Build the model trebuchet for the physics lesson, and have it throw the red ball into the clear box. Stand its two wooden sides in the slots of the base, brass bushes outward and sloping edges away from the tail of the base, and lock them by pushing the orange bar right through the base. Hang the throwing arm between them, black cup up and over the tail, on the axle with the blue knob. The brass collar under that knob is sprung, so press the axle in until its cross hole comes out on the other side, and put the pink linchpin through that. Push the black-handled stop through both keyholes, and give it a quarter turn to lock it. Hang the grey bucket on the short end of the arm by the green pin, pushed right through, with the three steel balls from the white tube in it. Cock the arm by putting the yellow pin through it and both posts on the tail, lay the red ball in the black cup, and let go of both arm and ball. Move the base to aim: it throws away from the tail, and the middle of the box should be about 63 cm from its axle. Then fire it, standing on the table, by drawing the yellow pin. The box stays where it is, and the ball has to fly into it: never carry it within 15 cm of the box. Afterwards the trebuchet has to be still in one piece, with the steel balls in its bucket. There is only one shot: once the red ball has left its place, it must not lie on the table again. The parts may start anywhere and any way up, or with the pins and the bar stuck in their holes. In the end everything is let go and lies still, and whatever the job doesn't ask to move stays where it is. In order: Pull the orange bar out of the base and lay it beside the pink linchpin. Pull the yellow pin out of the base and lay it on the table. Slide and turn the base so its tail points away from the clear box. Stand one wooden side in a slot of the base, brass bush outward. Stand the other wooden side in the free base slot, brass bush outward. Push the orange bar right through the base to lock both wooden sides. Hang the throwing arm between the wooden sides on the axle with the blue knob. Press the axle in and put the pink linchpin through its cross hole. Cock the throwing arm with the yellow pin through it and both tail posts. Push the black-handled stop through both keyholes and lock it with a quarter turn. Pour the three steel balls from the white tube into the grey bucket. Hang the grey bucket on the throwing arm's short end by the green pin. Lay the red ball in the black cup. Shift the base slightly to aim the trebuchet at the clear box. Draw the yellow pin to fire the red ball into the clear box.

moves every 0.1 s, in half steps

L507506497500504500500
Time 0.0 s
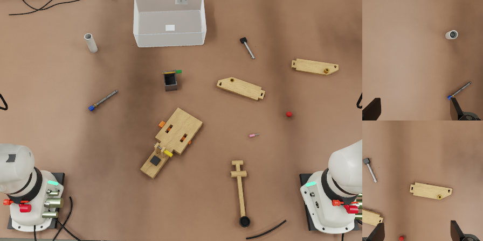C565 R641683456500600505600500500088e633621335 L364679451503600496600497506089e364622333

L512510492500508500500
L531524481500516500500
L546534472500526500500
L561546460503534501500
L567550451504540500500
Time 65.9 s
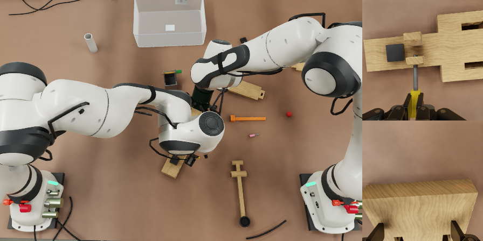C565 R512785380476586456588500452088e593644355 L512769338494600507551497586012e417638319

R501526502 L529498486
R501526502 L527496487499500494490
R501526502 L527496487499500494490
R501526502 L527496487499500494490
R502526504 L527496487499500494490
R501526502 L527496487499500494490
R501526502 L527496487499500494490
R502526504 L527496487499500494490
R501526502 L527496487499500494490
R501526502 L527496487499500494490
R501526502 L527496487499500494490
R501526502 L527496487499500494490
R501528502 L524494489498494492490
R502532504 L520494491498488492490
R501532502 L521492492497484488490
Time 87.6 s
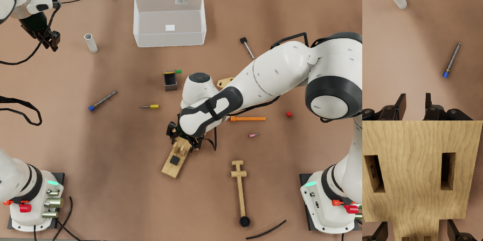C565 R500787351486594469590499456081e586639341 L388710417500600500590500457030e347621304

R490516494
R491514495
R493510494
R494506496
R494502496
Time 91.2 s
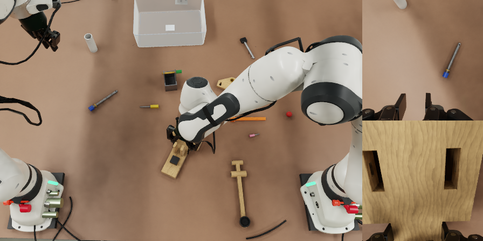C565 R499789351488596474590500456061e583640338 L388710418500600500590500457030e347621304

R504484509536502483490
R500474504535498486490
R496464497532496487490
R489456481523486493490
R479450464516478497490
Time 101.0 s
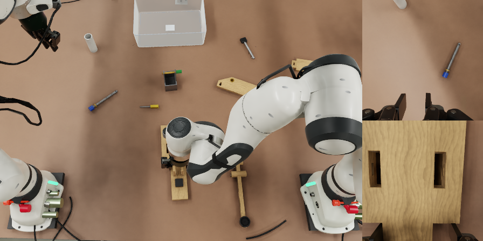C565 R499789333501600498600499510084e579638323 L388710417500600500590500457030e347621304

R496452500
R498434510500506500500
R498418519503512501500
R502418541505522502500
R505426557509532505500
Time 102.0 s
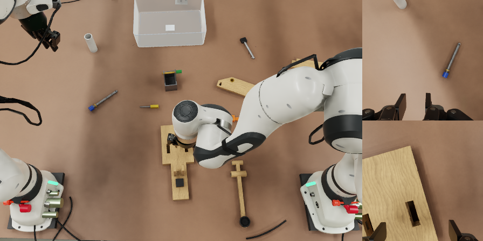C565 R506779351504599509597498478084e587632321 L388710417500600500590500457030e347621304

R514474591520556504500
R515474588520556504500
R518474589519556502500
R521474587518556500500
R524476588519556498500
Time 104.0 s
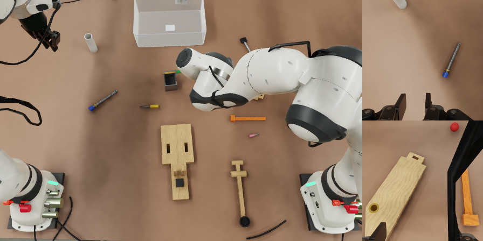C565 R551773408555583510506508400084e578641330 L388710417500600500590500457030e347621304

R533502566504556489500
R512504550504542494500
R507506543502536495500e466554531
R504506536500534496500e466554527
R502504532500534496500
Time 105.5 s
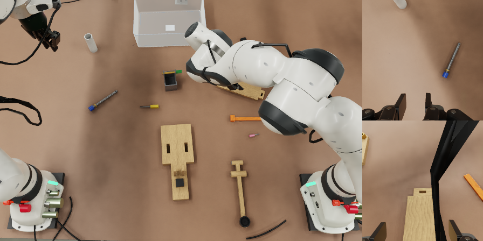C565 R568772420567573486467512407084e570655339 L388710417500600500590500457030e347621304

R470508512499508507500e486526507
R469508510499506507500
R468508508499504507500
R468506508499502507500
R473504508
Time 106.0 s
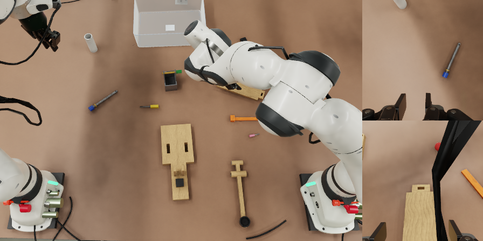C565 R566773421565575484464512408084e569657339 L388710417500600500590500457030e347621304

R481502507
R491502504
hold
hold
hold
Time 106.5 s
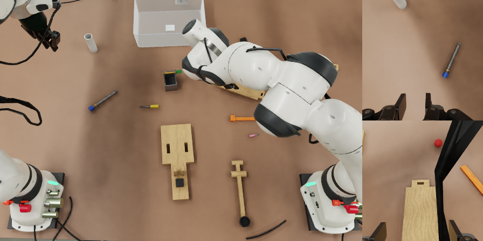C565 R564773422564575484464511408084e568658339 L388710417500600500590500457030e347621304

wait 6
R505510496
R511522495
R519542493
R524556491
R524562495e485524496
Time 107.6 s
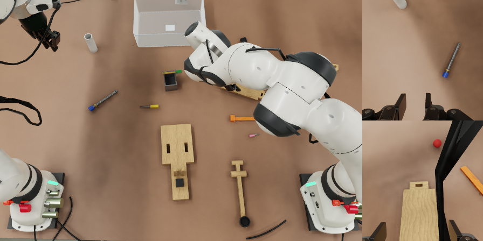C565 R567777420564575482463510408084e568659340 L388710417500600500590500457030e347621304

R519556498e483524492
R516546501
R515536504
R513528505504496500500
R512524503504496500500
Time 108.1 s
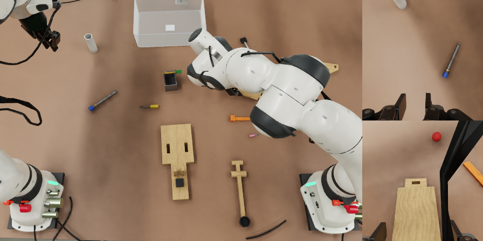C565 R570784419564574481462509408084e566663340 L388710417500600500590500457030e347621304

R511522504504496500500
R509520505505496502500e485512483
R509520505505496502500e484514481
R511520506504496500500
R510516506506496499500
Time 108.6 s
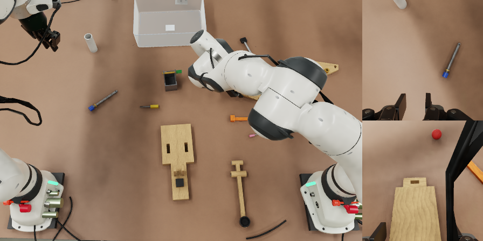C565 R571786419564575480462508408084e565664340 L388710417500600500590500457030e347621304

R508512507506496499500
R506508508507496501500
R503506507507496501500
R503504507507496501500
R503504505504496500500
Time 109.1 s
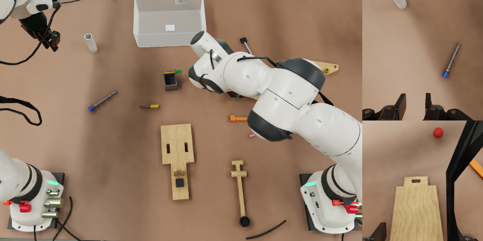C565 R571787419564575482462509408084e564665339 L388710417500600500590500457030e347621304

R504504503
R503504501
hold
hold
hold
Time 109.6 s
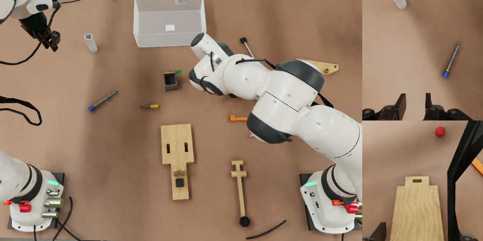C565 R572788419564575483464511407084e564665338 L388710417500600500590500457030e347621304

hold
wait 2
R498500501500500500460
R498500501500500500460
R498500501500500500460
R498500501500500500460
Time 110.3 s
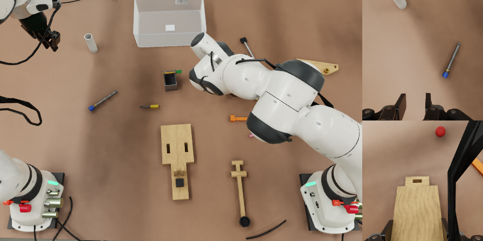C565 R572788419564575483464511407066e564665338 L388710417500600500590500457030e347621304

R498500501500500500460
R498500501500500500460
R498500501500500500460
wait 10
R500492500
R500486500
R499466498
R498446496501500502490
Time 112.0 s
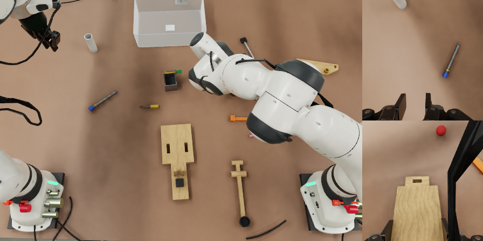C565 R571787420564575484464511407066e564664337 L388710417500600500590500457030e347621304

R490414487500500504490
R482388475501498506490
R464372453500496513490
R455368433500492520490
R451388419499492522490
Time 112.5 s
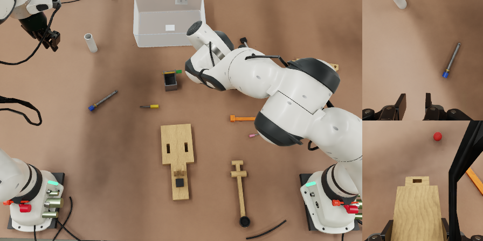C565 R562771419558581488465511407066e568654332 L388710417500600500590500457030e347621304

R450410413499490525490e563392428
R454432416499492525490e563406437
R451456419501490526490
R446472422500492529490
R441480422501492530490
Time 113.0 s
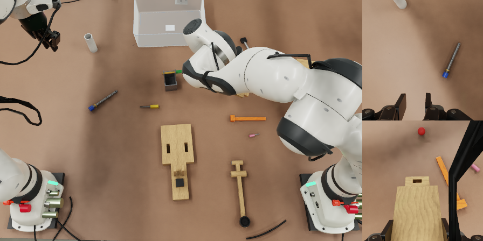C565 R549761407546589493472507404066e575641322 L388710417500600500590500457030e347621304

R462486438500496524490
R459488437499498525490
R453492434499498527490
R442494428499498531490
R457494436499498525490
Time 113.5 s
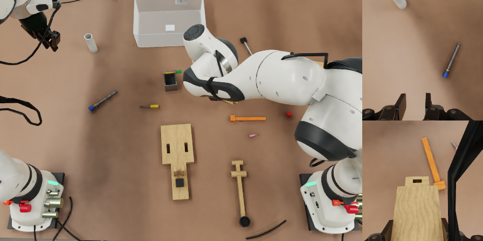C565 R538759399533594496476505403066e581635317 L388710417500600500590500457030e347621304

R452494432497498526490
R447494430498498528490e548464480
R436496424497496532490e549464481
R454496435499496525490
R454496435497494526490
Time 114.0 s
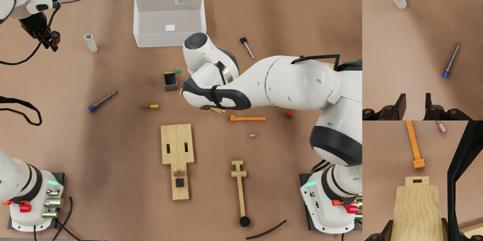C565 R527759390520598498479502402066e585632314 L388710417500600500590500457030e347621304

R451494434496494529490
R440494429495492531490
R456494439494494525490
R454494435494492525490
R447494434495492527490
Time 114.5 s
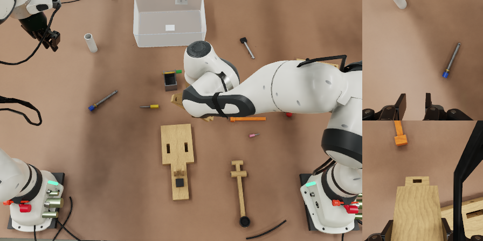C565 R516759382506600498483499401066e589629313 L388710417500600500590500457030e347621304

R437494428495490531490
R456494439494492525490
R455494437494492525490
R450494435495492527490
R440492429494490529490
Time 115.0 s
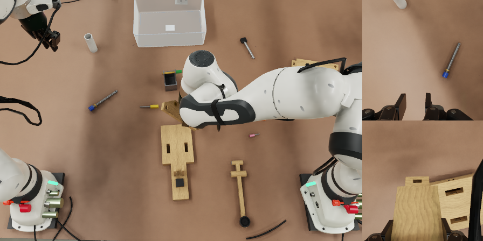C565 R502759372489599496489495401066e590628312 L388710417500600500590500457030e347621304

R458494443495492522490
R456494443495492522490
R452494445494492525490
R442494439494492529490
R460494453495494522490
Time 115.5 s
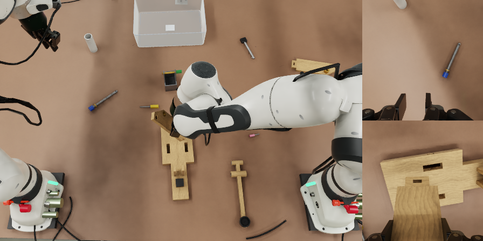C565 R490759361474596493495491400066e589629311 L388710417500600500590500457030e347621304

R464500457496494520490
R468504464497494517490
R467506467497494517490
R469508472498494514490
R479508483499496512490
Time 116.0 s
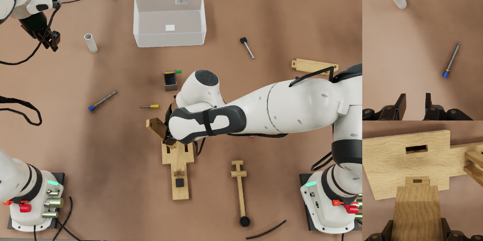C565 R483759354465593489500488401066e588629310 L388710417500600500590500457030e347621304

R481510487500498509490
R482512491501498506490
R482512491501498506490
R482512491501498506490
R482512491501500506490
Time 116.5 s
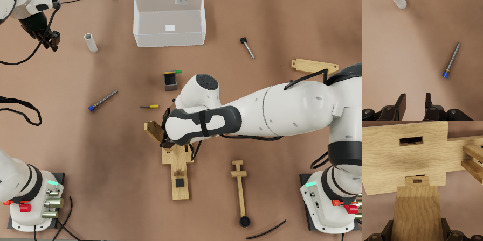C565 R480760352461591488502488401066e586631310 L388710417500600500590500457030e347621304

R486514493
R489518496
R493514499
R496510502
R496506502
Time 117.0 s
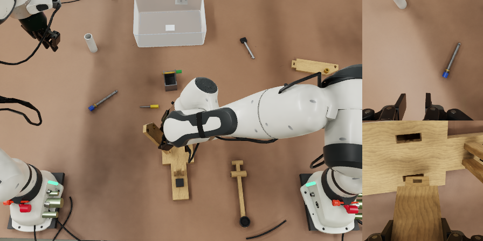C565 R479763351460591488502488401066e585632310 L388710417500600500590500457030e347621304

R496502502
hold
hold
hold
hold
hold
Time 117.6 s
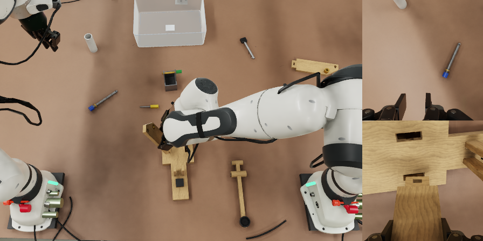C565 R479763351460591488502488401066e584632310 L388710417500600500590500457030e347621304

hold
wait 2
R501506497498498501490
R505512496
R505516496
R504518498
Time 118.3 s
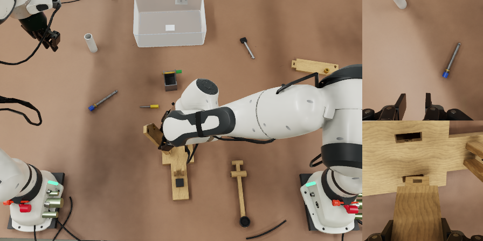C565 R479764351459590488503488401066e584632311 L388710417500600500590500457030e347621304

R504518498
R500516500
R498512501
R498510501
R497510504500496500490
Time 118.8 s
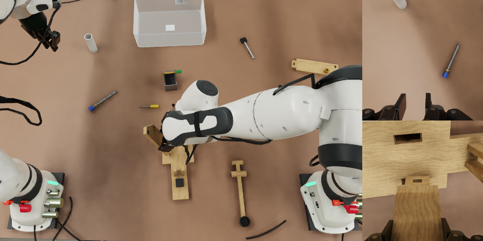C565 R479766351459590487503487401066e583633311 L388710417500600500590500457030e347621304

R496510506
R494508510500494500490
R492508511
R496506511496496506490
R502504508496496515490
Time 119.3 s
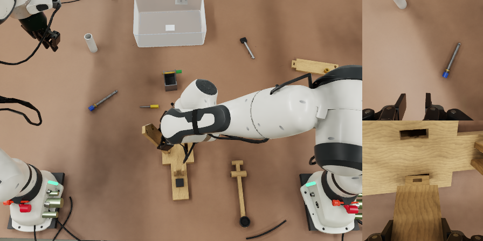C565 R477766352457589487505488401066e582634312 L388710417500600500590500457030e347621304

R509500509496496520490
R516498510498498523490
R520498510499498516490
R527496510502498514490
R531496510502498514490
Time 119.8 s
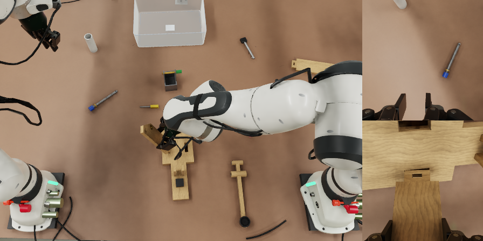C565 R476766352445582485507487401066e582634314 L388710417500600500590500457030e347621304

R531498510502498510490
R529498511
R529500511
R527500511
R527500511
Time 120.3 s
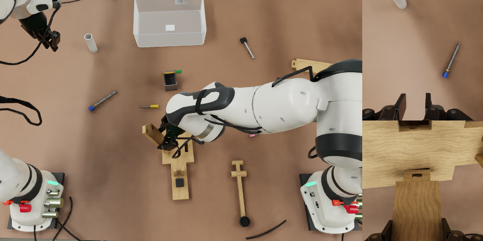C565 R477766352442580485508488401066e583633315 L388710417500600500590500457030e347621304

R527500511
R526500512
R523502511
R516504510
R511506508
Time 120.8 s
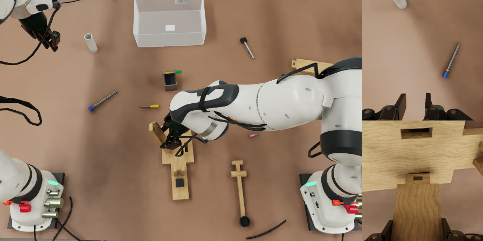C565 R480765353442580485509487401066e585632316 L388710417500600500590500457030e347621304

R505506506
R501508506
R501508506
R501508506
R501508506
R501508506
R501508506
R501508506
R501508506
R501508506
R503506507503502512490
R507504506503502525490
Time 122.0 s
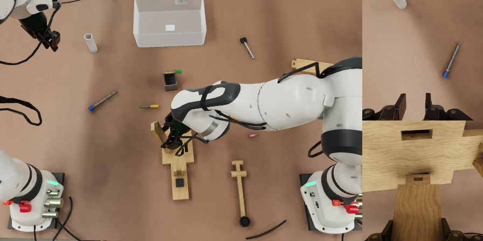C565 R481765353439578485509488401066e585632316 L388710417500600500590500457030e347621304

R511506508503506530490
R512506507501508526490
R510506506503510521490
R507506506505512515490
R502502504508508512490
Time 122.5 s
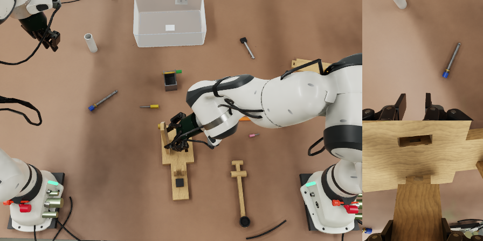C565 R483765353427568490505491401066e587631317 L388710417500600500590500457030e347621304

R502504504506504508490
R503506501508498507490
R503508501508492507490
R502508499509492505490
R502508499510494502490
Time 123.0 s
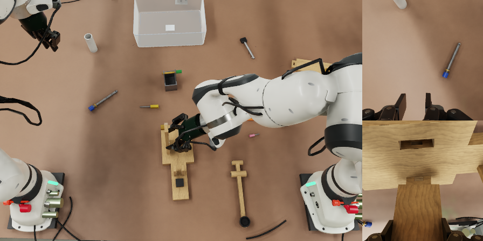C565 R484766352424565491507494400066e587631317 L388710417500600500590500457030e347621304

R500510496512500501490
R499512494512506501490
R499514494513508499490
R497514493510510498490
R492512493508504494490
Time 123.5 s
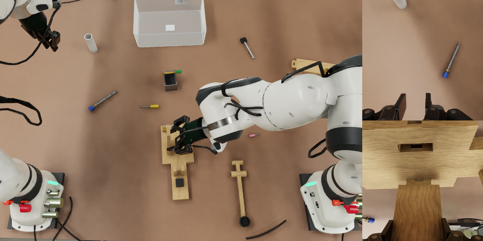C565 R485766351423563496506501400066e587630316 L388710417500600500590500457030e347621304

R492514493507502492490
R491516495503500492490
R492516497500498491490
R492516497499498494490
R492516497499498494490
R492516497499498494490
R492516497499498494490
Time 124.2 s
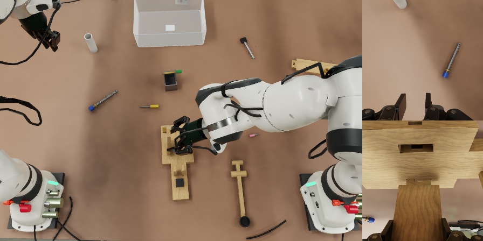C565 R485766351423564496506502400066e587630315 L388710417500600500590500457030e347621304

R492516497499498494490
R490516498499498494490
R492516497499498494490
R492516497
R495516498
